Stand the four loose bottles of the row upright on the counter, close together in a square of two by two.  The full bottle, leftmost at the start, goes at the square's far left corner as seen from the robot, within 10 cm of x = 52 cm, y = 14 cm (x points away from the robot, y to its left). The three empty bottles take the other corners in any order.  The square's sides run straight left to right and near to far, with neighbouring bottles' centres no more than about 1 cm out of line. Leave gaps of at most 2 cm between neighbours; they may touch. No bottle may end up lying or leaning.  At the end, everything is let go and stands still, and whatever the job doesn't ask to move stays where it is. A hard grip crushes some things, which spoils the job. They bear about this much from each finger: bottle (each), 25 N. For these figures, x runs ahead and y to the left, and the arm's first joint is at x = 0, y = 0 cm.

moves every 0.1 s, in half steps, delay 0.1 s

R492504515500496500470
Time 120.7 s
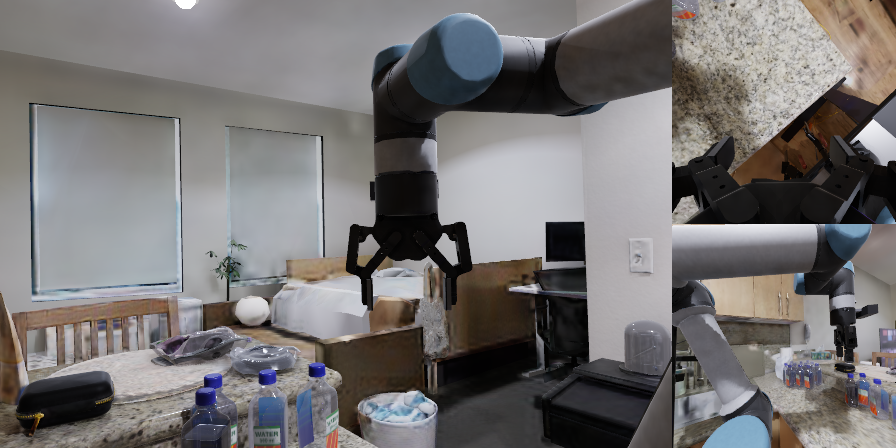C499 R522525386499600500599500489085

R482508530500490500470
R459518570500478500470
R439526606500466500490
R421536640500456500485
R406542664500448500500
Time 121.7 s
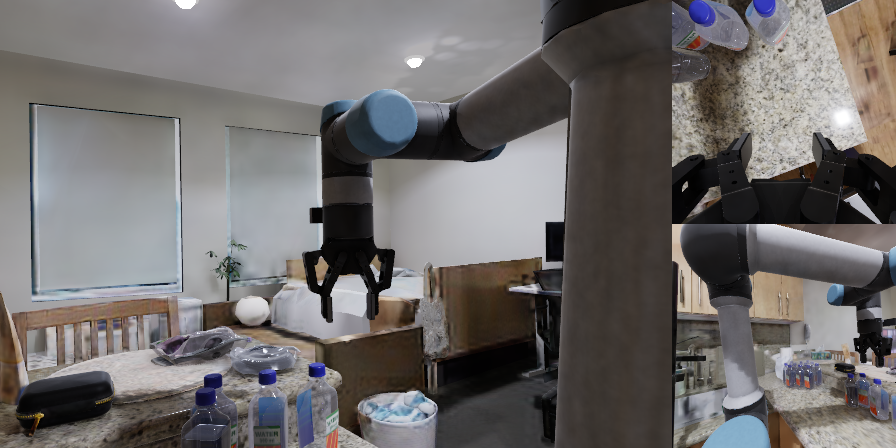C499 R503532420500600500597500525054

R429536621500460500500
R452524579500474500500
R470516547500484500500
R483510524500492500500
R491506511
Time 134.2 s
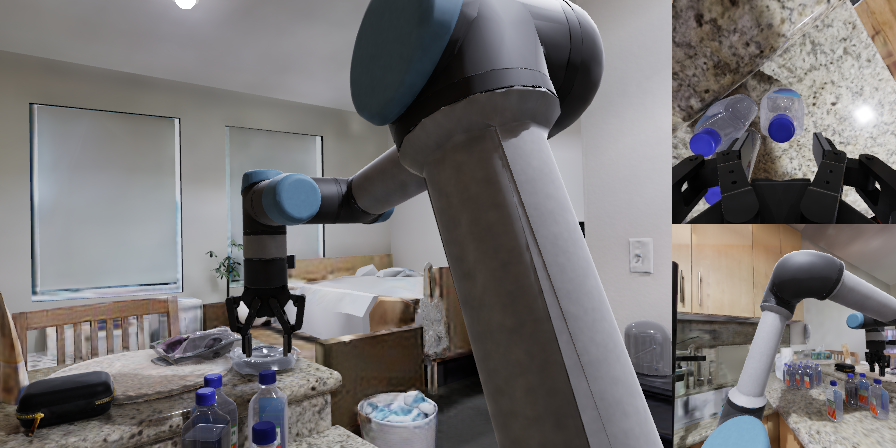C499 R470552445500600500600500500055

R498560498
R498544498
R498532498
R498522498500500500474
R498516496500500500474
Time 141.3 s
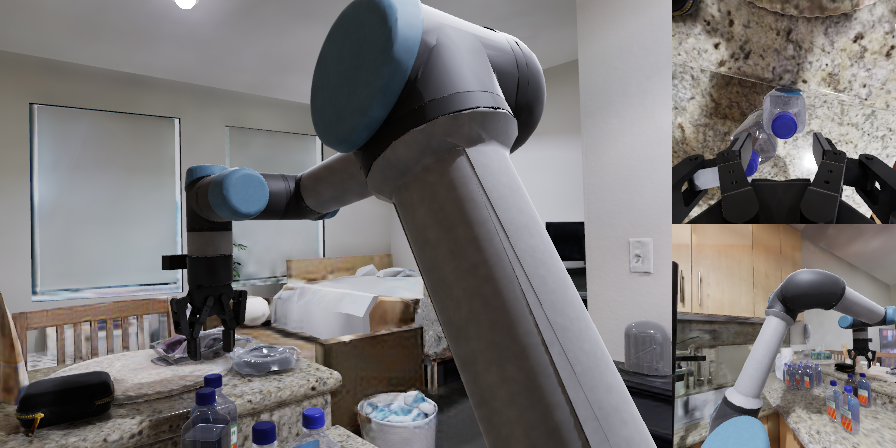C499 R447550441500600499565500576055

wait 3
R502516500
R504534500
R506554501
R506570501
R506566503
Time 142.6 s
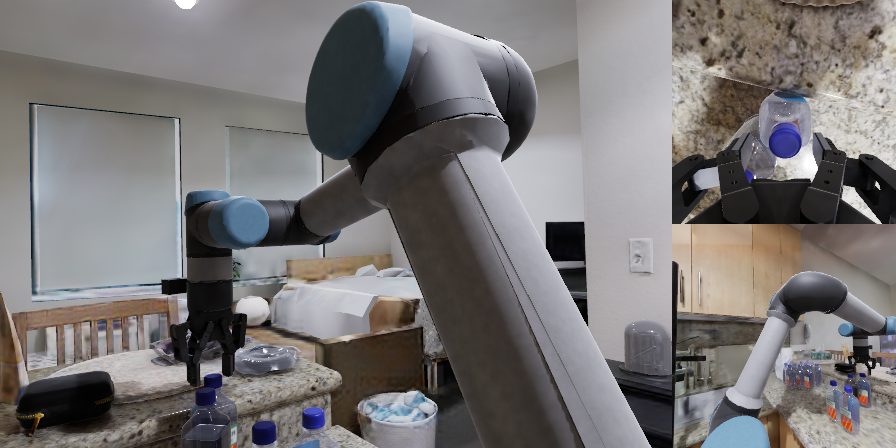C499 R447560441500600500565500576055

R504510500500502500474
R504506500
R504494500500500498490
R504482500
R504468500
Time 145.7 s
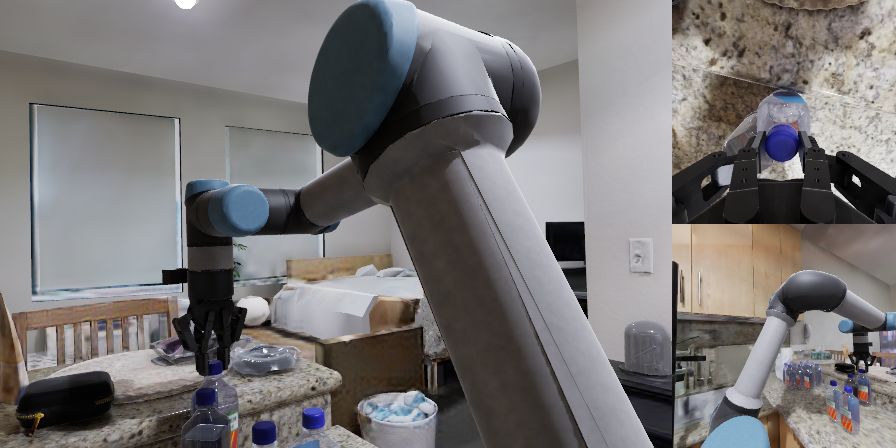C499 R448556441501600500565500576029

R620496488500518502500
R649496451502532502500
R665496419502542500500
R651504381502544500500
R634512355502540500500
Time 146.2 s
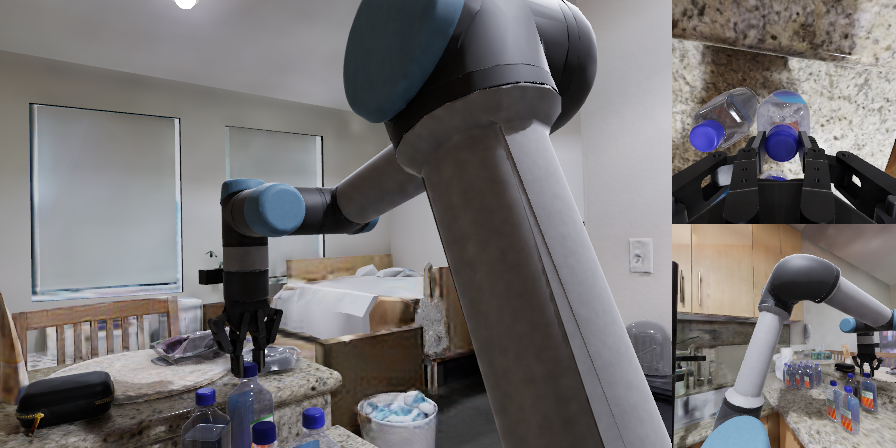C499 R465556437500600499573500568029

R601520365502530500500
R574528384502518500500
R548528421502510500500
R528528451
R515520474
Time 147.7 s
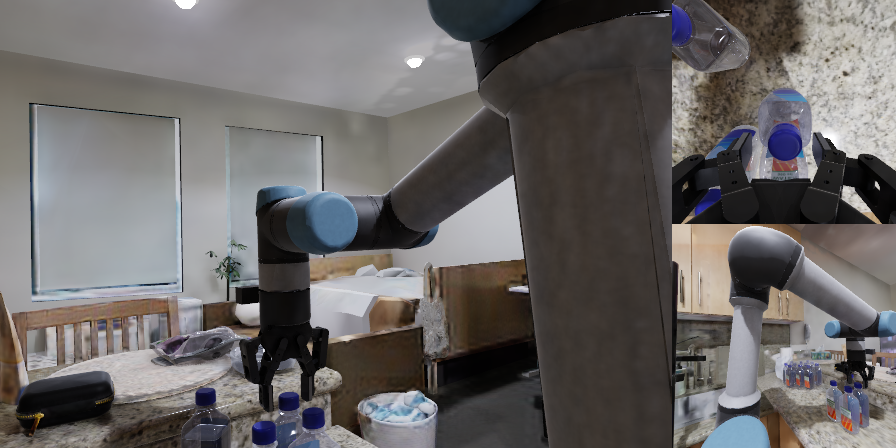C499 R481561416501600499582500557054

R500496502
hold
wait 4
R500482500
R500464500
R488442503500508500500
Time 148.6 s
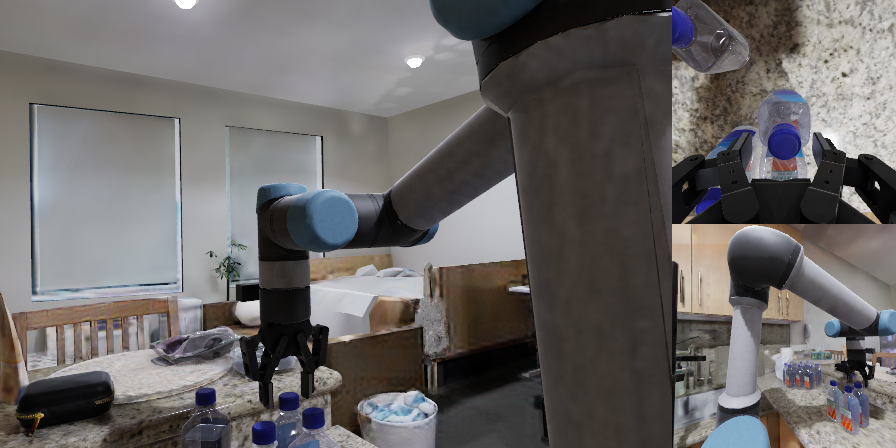C499 R481560416500600500582500557054

R475426505500516500500
R442436511500540500500
R413448518500558500500
R385468523500578500500
R366484526500590500500
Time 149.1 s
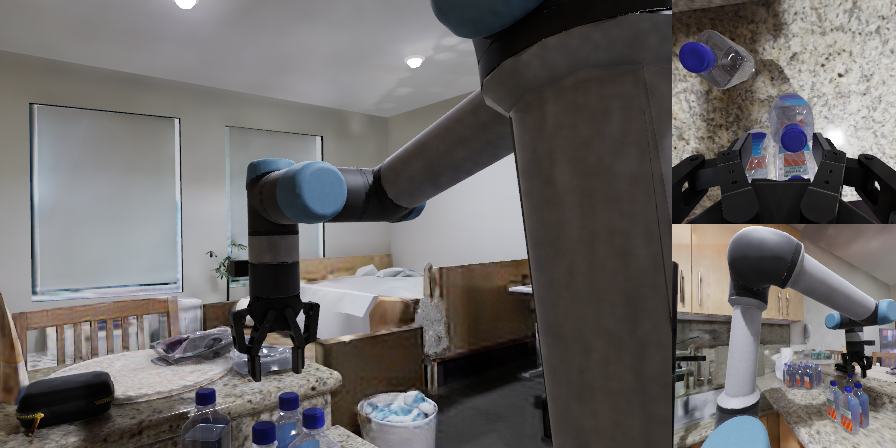C499 R476551418500600500589500545054

R358494527500596500500
R354500529500596500500
R376504524498582500500
R399506518498566500500
R432506510498544500500
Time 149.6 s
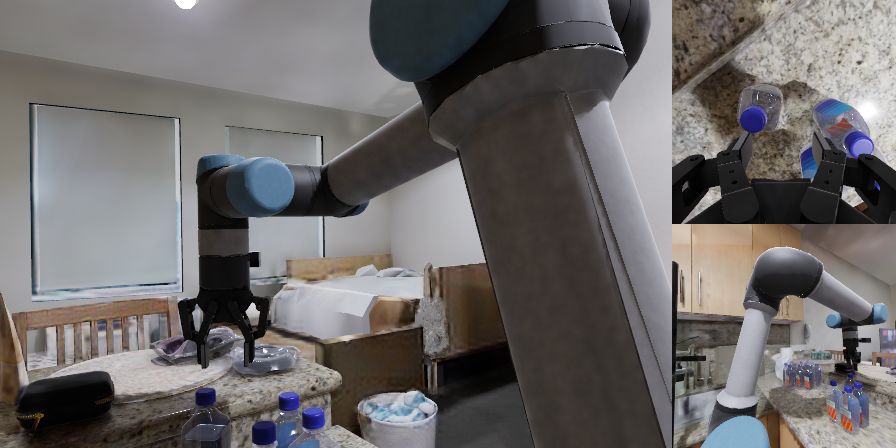C499 R456549423500600500600500499054

R457506503498526500500
R476506499498514500500
R486506498500506498500
R492506497
R496506498
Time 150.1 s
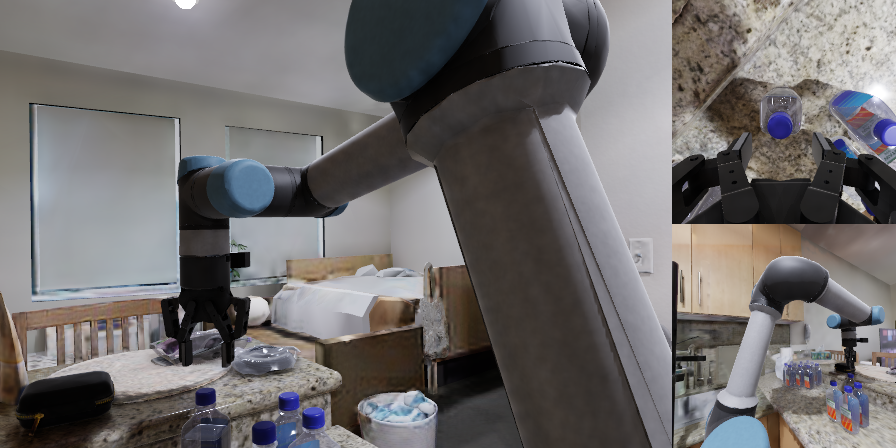C499 R449549424500600500599500485054

R498506498
R498504498
hold
hold
hold
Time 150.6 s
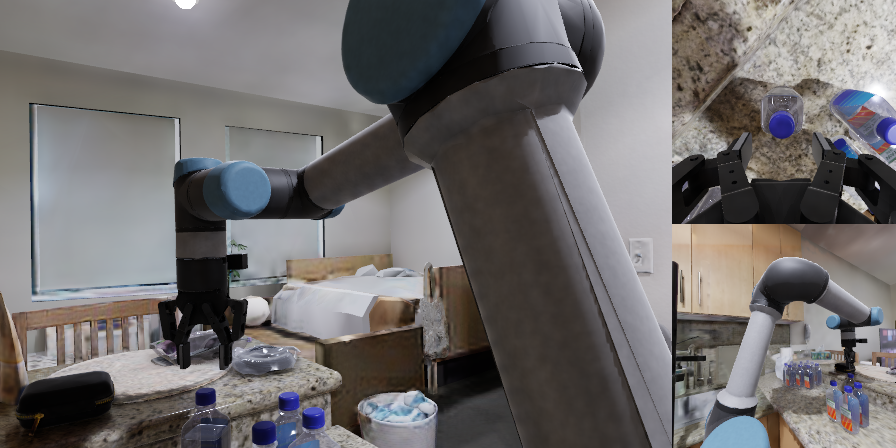C499 R449550424501600500599500484054

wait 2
R500516500
R500534502
R500554502
R500572500
R500568500
R500560500
R502544498
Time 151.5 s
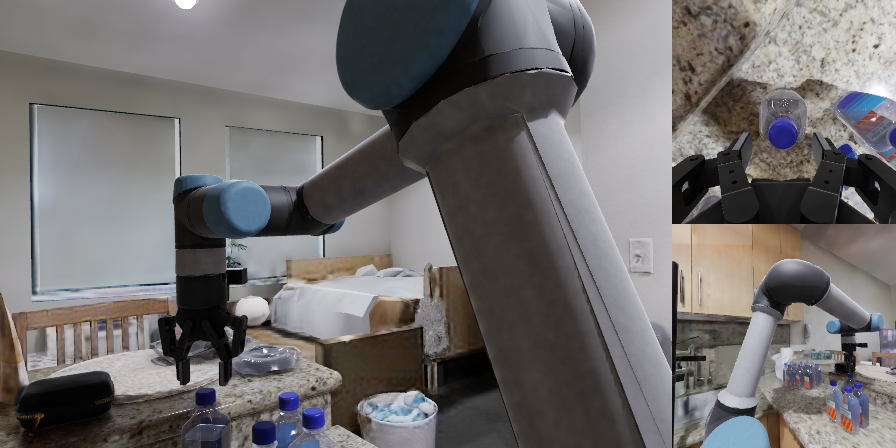C499 R449557424500600501599500484054

R502532498
R502522498498500500475
R502516498498500500475
R502510498498500500475
R500506498
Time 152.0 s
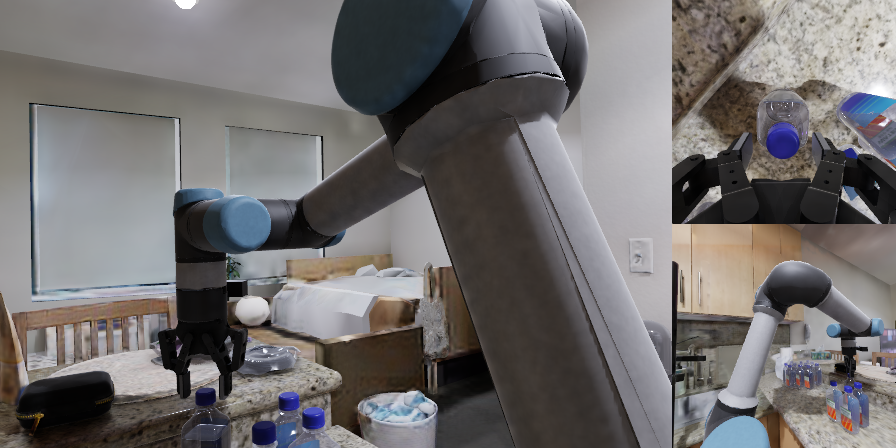C499 R449561424500600500599500484047

R502494500500500500490
R502484500
R502470500
R500456500
R500458500
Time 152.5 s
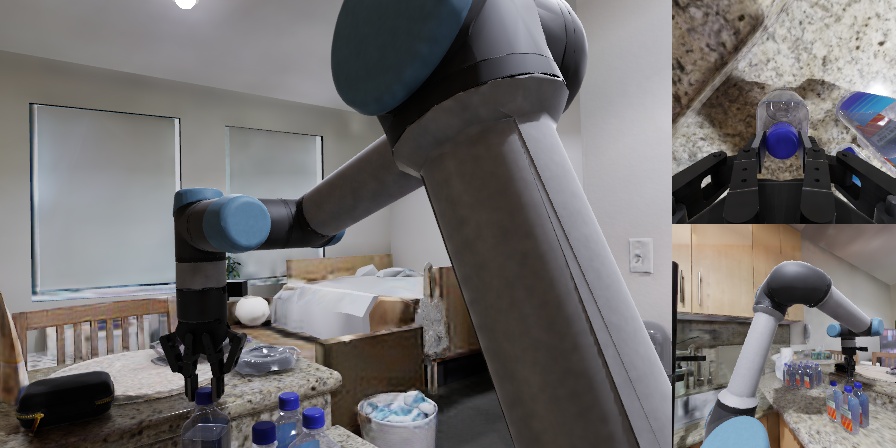C499 R449560423501600500599499484029

R500464502
R500474502
R500482502
R500486502
R500488502
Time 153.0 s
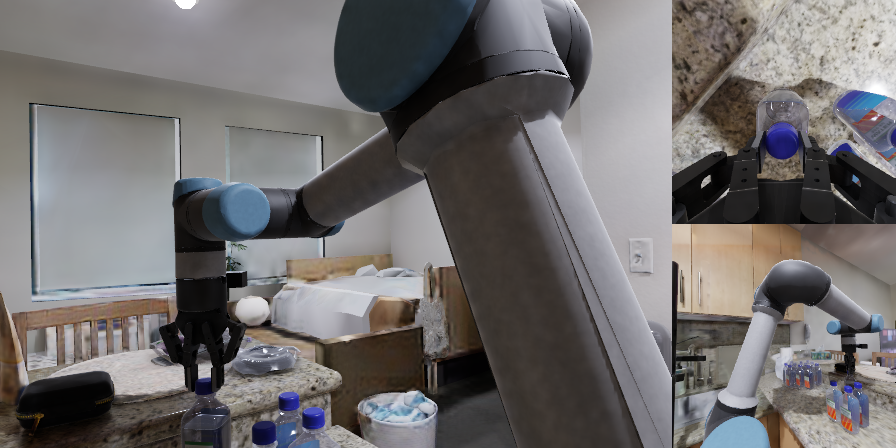C499 R449557423501600499599499484029

R500488502
R500492502
R500494502
hold
hold
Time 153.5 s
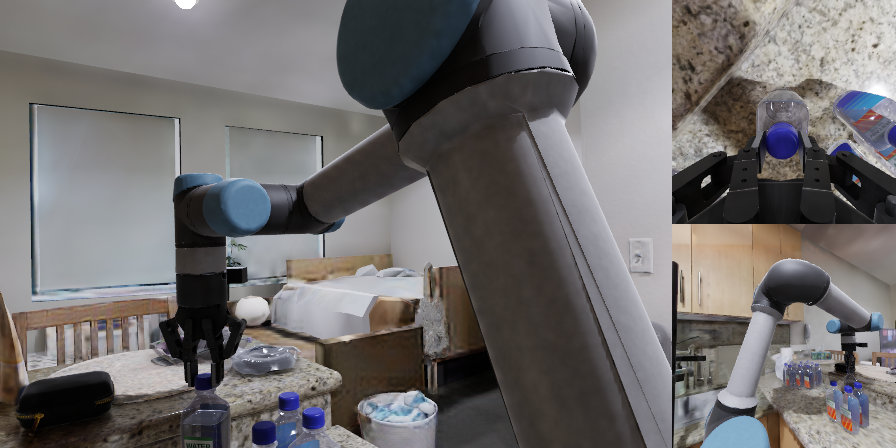C499 R449555424500600500599500484029

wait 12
R505502495
R509502489
R521502476500488500500
R531498463500478502500
R545498447500440502500
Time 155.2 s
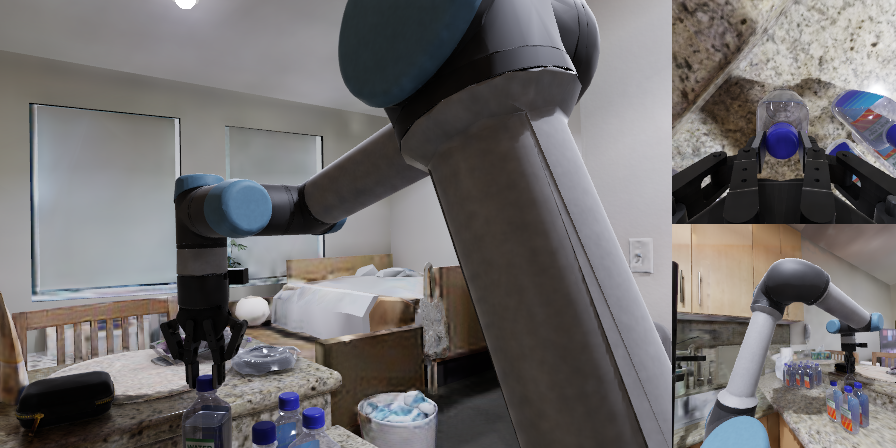C499 R450556423501600500599499486029

R554496434500408502500
R563498427500382502500
R570498422500366500500
R569506428500384500500
R566514433500408500500
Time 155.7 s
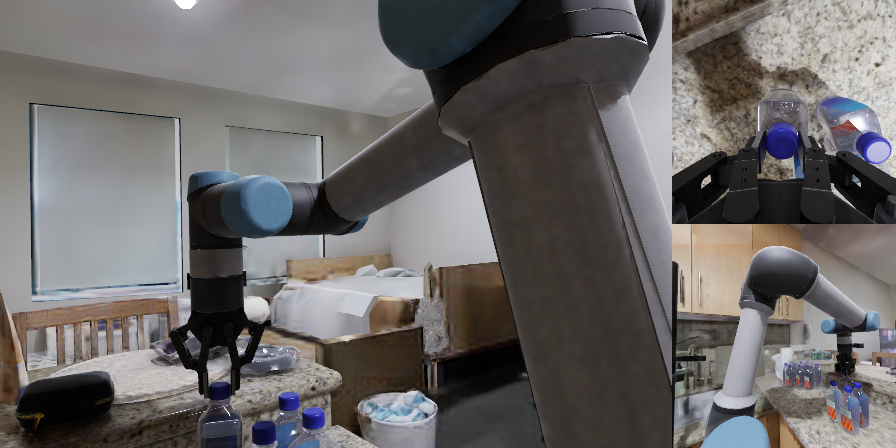C499 R458556413500600500595500532029

R554522450500440500500
R543528463500466502500
R529528477500482502500
R518528486502492502500
R509520491
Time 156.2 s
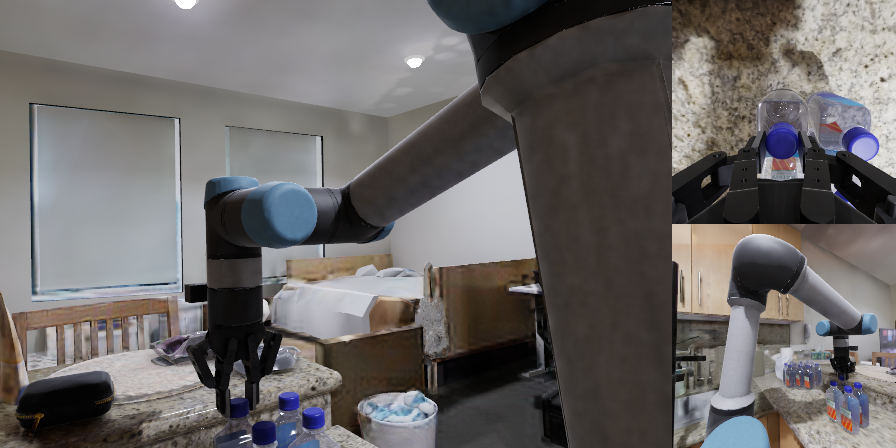C499 R466559406501600499580500560029

R505514495
R502504496500500500525
R502498498500500500525
R502498498500500500525
R502498498500500500525
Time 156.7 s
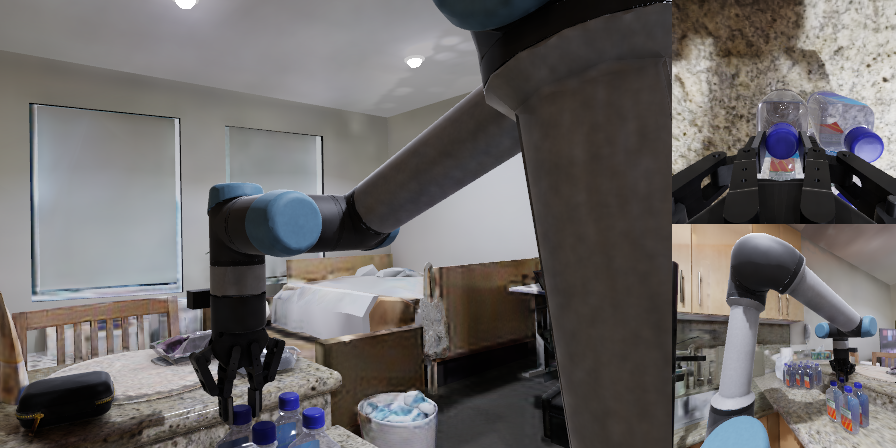C499 R466561406500600500579500561037

R500498498500500500510
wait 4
R500480500
R500460500
R511434493
R522412486
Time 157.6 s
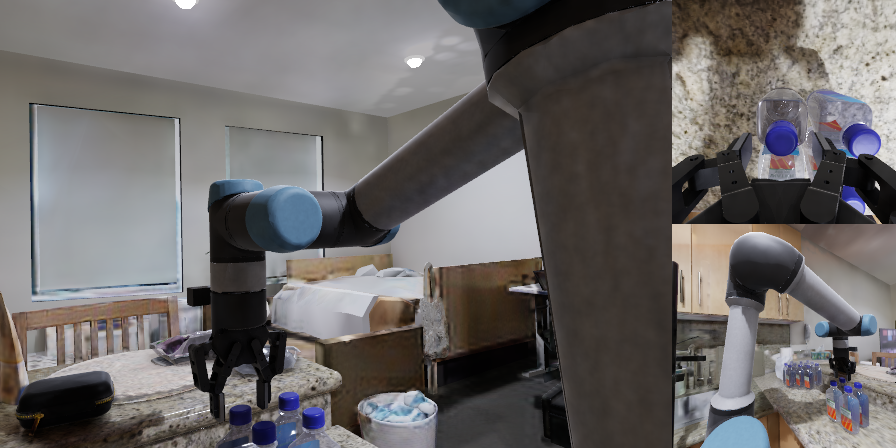C499 R467559405500600500579500561055

R552402466
R581396449500502500500
R603402434
R618410425500504500500
R605430432
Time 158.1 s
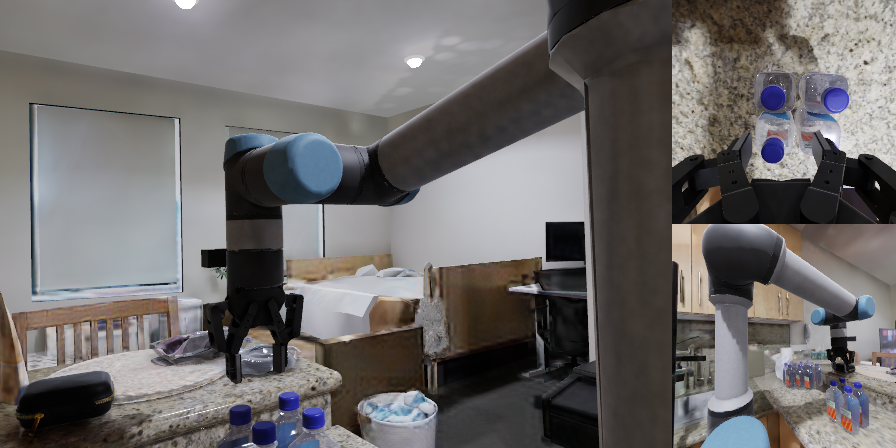C499 R475545400500600500580500560055

R587448442
R559468461
R537484476
R520494488
R511500493
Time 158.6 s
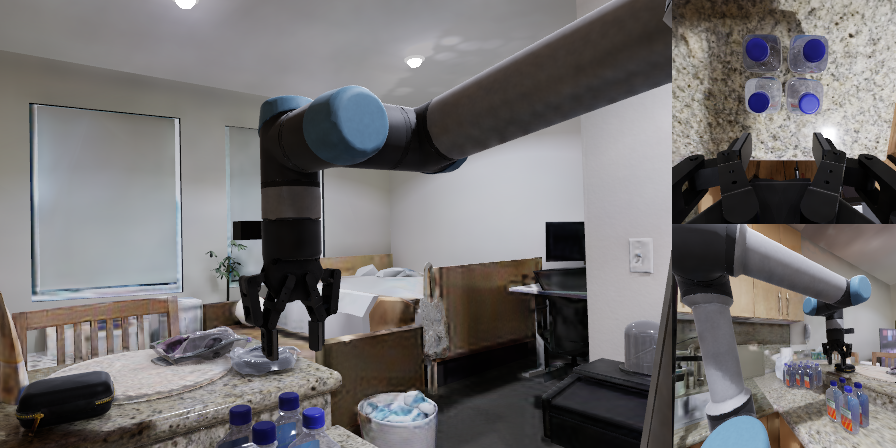C499 R487537392500600500581500559055

R504502496
R502502498
hold
hold
hold
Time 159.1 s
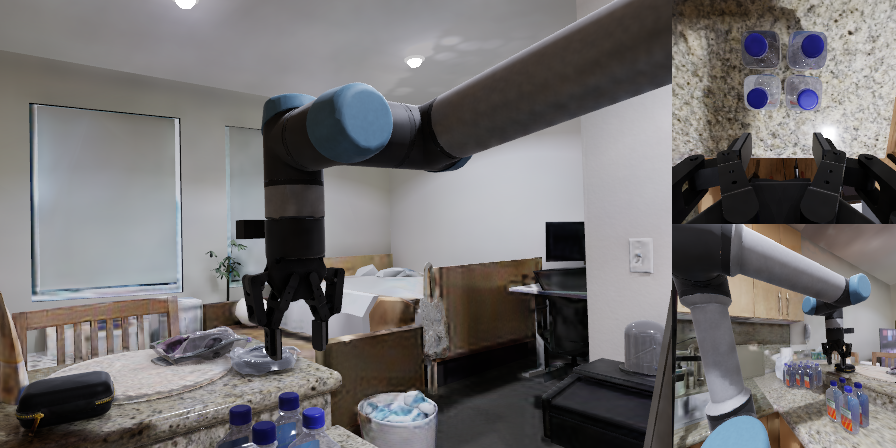C499 R488536391500600500581500559055

hold
hold
hold
hold
hold
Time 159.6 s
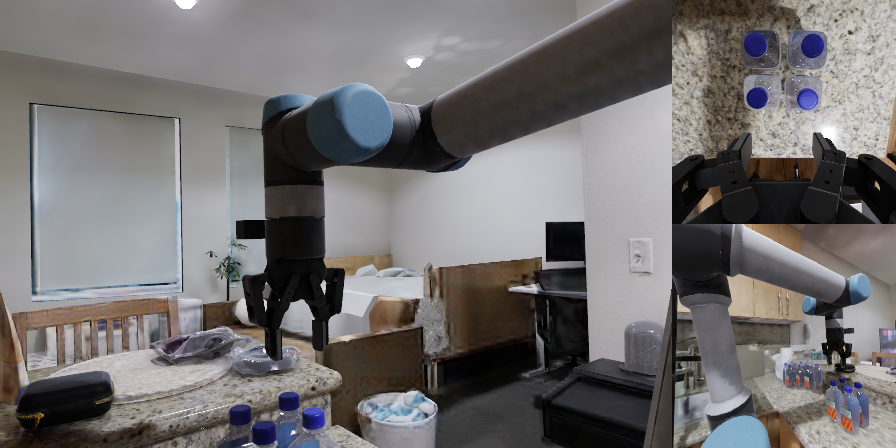C499 R488536391500600500581500559055

hold
hold
hold
hold
hold
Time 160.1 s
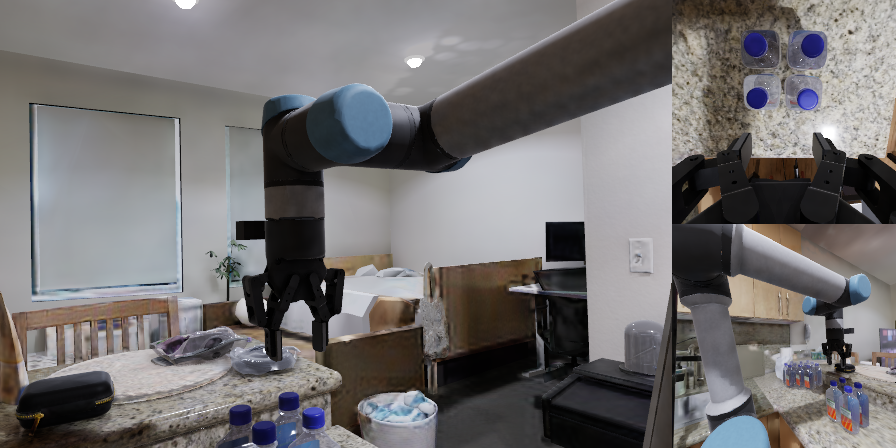C499 R488537391500600500581500559055

done
